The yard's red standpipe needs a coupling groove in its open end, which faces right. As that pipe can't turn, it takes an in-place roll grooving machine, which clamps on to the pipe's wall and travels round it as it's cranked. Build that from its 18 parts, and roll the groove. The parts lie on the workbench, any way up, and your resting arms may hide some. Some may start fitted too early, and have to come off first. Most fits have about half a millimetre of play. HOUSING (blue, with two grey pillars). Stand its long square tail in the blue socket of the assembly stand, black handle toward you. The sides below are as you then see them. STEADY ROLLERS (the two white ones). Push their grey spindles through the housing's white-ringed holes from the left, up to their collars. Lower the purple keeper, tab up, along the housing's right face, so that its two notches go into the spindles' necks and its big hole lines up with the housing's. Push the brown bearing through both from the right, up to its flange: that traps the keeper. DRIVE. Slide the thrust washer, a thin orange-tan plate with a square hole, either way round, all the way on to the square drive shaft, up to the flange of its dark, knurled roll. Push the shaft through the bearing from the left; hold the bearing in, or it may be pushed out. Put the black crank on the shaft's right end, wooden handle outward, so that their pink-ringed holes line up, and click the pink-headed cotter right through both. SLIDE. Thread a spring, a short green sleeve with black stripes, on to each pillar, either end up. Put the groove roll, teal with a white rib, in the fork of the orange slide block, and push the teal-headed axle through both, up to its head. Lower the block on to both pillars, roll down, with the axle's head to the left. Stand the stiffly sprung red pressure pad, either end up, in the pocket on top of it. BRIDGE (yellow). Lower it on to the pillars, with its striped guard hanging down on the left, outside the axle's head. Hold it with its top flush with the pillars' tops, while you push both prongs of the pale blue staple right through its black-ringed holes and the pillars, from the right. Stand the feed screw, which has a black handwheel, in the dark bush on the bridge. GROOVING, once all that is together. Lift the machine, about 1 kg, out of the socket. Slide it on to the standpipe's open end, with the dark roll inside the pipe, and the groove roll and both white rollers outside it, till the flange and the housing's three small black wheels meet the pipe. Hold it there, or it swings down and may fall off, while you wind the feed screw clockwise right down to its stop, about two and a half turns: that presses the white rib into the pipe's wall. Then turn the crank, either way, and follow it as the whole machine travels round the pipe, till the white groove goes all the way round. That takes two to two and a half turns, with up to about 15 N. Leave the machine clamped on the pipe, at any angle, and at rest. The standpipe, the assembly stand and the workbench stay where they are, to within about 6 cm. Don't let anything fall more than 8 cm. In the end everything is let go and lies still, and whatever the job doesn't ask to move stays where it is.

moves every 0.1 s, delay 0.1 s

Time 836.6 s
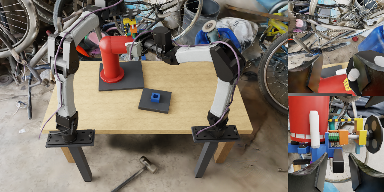C548 R496669497432517571490401514024 L472650528520526595597482485061

R501500500499500500476 L485502499499496504500
R500500500500499500483 L485502499498496504500
R500500500500499500483 L485502499499496504500
R499501499500499499483 L485502499499496504500
L485502499499496504500
L485503499498496504500
L485502499499496504500
L485502499499496504500
L485502499499496504500
L485502499499496504500
L485502499498496504500
L485503499498496504500
L485502499499496504500
L485502499499496504500
L485502499499496504500
L485502499499496504500
L485502499499496504500
L486501496497497505500
R500500500 L487500493495497507500
L490495490496497508500
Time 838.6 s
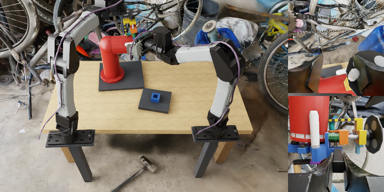C548 R496669497432517571490401514018 L471650528520527594597483485061

L491490488497497508500
L495488484499498508500
L498486481499499508500
R500498500500500502490 L502482480501500507500
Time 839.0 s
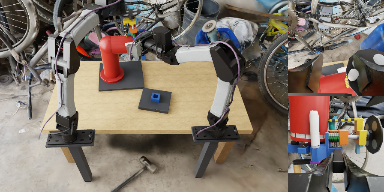C548 R496669497431517571489401513018 L471650527517529594598486486061

R500496500 L505479478502501507500
R499492499504500504490 L504475479505501505500
R499488498506500506490 L504470480508501504500
R499486496510501508490 L505468478510501503500
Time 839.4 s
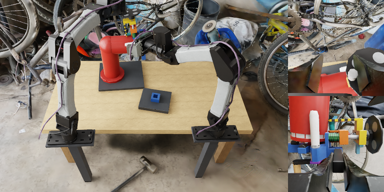C548 R496669497431517571489401513018 L471649526514529595599492488061

R501484495513501511490 L506466476513501503500
R502484493515501512490 L507466474515501503500
R502484492516501513490 L508466473516501503500
R501486491516501513490 L509469472515501503500
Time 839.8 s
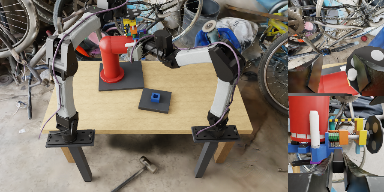C548 R497670495431509571492400505018 L472647521512521597599498488061

R501489491515501514490 L510471472514502503500
R501493492512501512490 L510475474512502503500
R500496493510501511490 L511480476510503503500
R500500495506501509490 L510483480507503501500
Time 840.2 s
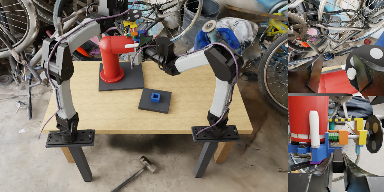C548 R497672493431501572494400496018 L473645516511515598599504488061

R499504496503501507490 L510487482505503501500
R499502497501500507490 L509487484504503500500
R499502498500500506490 L510488486503503499500
R499502498500500506490 L510488487503504498500
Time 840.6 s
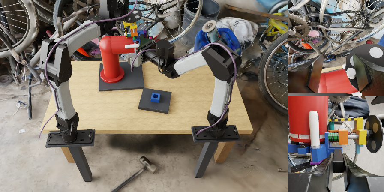C548 R497672493431499572495400494018 L473645515511513598599506488061

R499502498500500506490 L510488487503504498500
R499502498500500506490 L509488487503504498500
R499502498500500506490 L509488487503503498500
R499502498500500506490 L509488487503503498500
R499501498500500506490 L509488487503503498500
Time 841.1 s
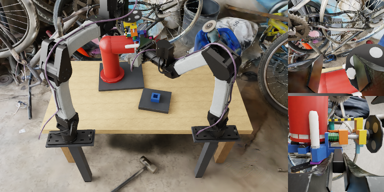C548 R497672493431499573495400494018 L473645515511513599599506488061

R499502498500500506490 L510488487503504498500
R499502498500500506490 L509488489502503498500
R499502498500500506490 L508488491502503498500
R499502498500500506490 L508489493502503498500
